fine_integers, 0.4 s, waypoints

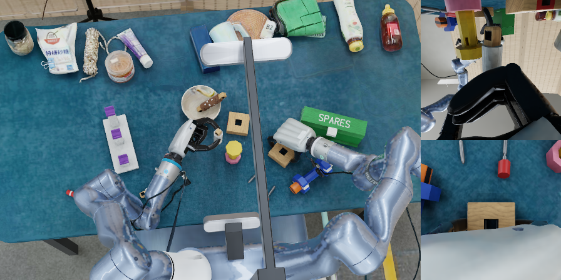R 352 -187 13, -24 24 -94, 70 71 0, 63, tips -9 85 128, -23 135 146, -25 79 89, -39 79 74, -58 82 68. L 386 2 107, -2 -100 5, 100 -2 7, 23, tips 3 97 119, 24 116 143, 24 77 86, 39 75 74, 56 75 66. Camera -133 70 1474, 35 -3 -94, -8 -100 0
35190,-18650,1278,-10707,-26022,-1829,6285,-900,8458,12842,-2257,13505,14642,-2473,7918,8880,-3906,7925,7379,-5751,8232,6798,38645,229,10740,12196,11145,-11983,2316,266,9683,11905,2388,11646,14328,2413,7722,8629,3945,7464,7417,5625,7546,6594

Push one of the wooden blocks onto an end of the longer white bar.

35149,-18566,2144,-10709,-26011,-1822,1683,-904,8441,12858,-2259,13482,14642,-2468,7918,8867,-3906,7925,7379,-5751,8232,6798,38627,213,10745,12197,11144,-11984,0,269,9676,11915,2387,11636,14324,2411,7723,8624,3945,7464,7417,5625,7546,6594
